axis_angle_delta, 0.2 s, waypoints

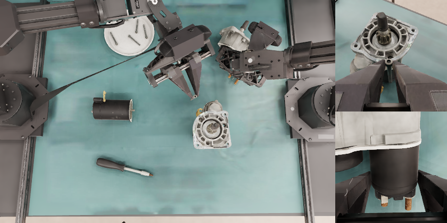R 125 -224 32, 28 -18 -94, -54 -84 -1, 47. L -12 -53 244, -74 -44 -51, -50 86 -1, 7. Camera -164 13 799, 19 -2 -98, 1 -100 2

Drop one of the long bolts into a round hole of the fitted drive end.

right position: -2.3 -1.9 -0.1; rotation: -0.55 0.77 0.33 0.5; gripper: 0.3
left position: -2.8 -1.9 0.5; rotation: -0.42 0.87 -0.25 8.5; gripper: 0.0
